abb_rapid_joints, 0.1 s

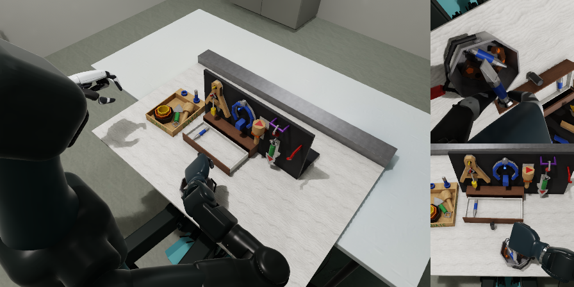R joints -57 -38 69 -32 -62 11 44, 395 -17 100, 42 22 -88, 34 86 38, 13, tips -7 77 198, 0 109 196, -12 80 139, -35 88 135, -57 99 133. L joints -26 104 -39 -39 -36 20 24, 377 350 256, 36 -63 -69, 92 38 14, 39, tips -16 76 182, -7 168 173, 5 111 123, 28 117 119, 51 127 115. Camera 28 -422 942, 47 43 -77, 67 -74 0
T_ROB_R: MoveAbsJ [-56.8,-37.6,68.9,-32.3,-62.3,10.9,44.2], vmax, fine, tool0;
T_ROB_R: g_MoveTo 13.5;
T_ROB_R: Set_thumb [-7.1,76.5,198.1];
T_ROB_R: Set_index [-0.1,109.3,195.8];
T_ROB_R: Set_middle [-12.1,80.2,138.6];
T_ROB_R: Set_ring [-34.9,88.4,134.7];
T_ROB_R: Set_little [-57.3,99.3,133.3];
T_ROB_L: MoveAbsJ [-26.2,104.4,-39.3,-39.2,-35.6,20.0,23.7], vmax, fine, tool0;
T_ROB_L: g_MoveTo 39.0;
T_ROB_L: Set_thumb [-16.5,76.3,181.8];
T_ROB_L: Set_index [-7.2,168.1,173.0];
T_ROB_L: Set_middle [4.9,110.8,123.1];
T_ROB_L: Set_ring [28.0,117.2,118.8];
T_ROB_L: Set_little [51.2,127.4,115.0];

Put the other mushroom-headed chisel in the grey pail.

T_ROB_R: MoveAbsJ [-56.0,-37.3,68.5,-32.2,-62.7,10.6,44.1], vmax, fine, tool0;
T_ROB_R: g_MoveTo 0.0;
T_ROB_R: Set_index [-0.1,109.4,195.8];
T_ROB_L: g_MoveTo 44.9;
T_ROB_L: Set_thumb [-16.4,76.5,181.9];
T_ROB_L: Set_index [-7.1,167.5,173.0];
